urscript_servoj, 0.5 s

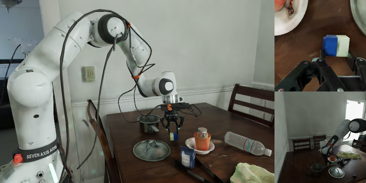R joints -8 42 -2 -101 -14 140 -37, 624 -145 44, -9 -19 -98, -64 77 -9, 42. Camera -127 -606 482, 70 68 -21, 69 -72 -4
servoj([-0.1456, 0.7382, -0.0284, -1.7609, -0.2530, 2.4407, -0.6414])
rq_move(134)

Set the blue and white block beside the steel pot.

servoj([-0.1559, 0.7906, -0.0254, -1.7059, -0.2567, 2.4668, -0.6674])
rq_move(250)
